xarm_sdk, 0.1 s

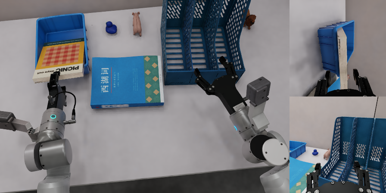R 537 -182 192, 94 32 8, 32 -95 6, 72. L 593 248 109, 92 3 -38, 38 3 93, 51. Camera 207 40 750, 43 -6 -90, -13 -99 0
right.set_servo_cartesian([537.3, -181.9, 192.3, 36.1, -84.3, 162.6])
right.set_gripper_position(850)
left.set_servo_cartesian([592.7, 247.7, 108.9, 112.3, 0.8, 92.4])
left.set_gripper_position(597)

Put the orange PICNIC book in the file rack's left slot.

left.set_servo_cartesian([622.7, 251.8, 99.1, 112.2, 0.0, 92.5])
left.set_gripper_position(584)
